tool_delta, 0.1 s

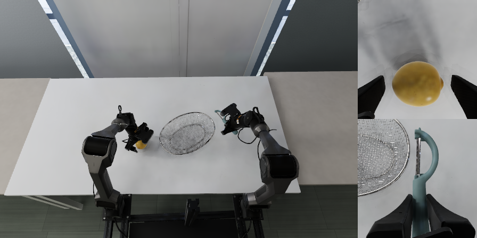R 240 932 517, -25 89 38, 78 -5 62, 20. L -213 1024 459, 14 99 -8, -49 0 -87, 97. Camera 1058, -1 86 51, 100 1 0

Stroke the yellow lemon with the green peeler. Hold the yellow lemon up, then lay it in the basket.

R500501498499499500480 L502500506501501498495
